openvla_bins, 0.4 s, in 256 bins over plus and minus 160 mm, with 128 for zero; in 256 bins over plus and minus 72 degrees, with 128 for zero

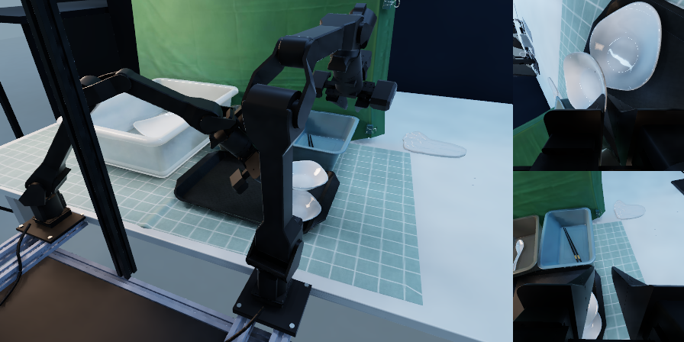R 230 -154 767, 33 37 87, 85 29 -45, 26. L 58 14 819, 67 53 53, -71 67 22, 1. Camera 533, -1 -85 -53

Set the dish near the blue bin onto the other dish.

128 128 128 128 128 128 77 115 163 94 129 124 122 0
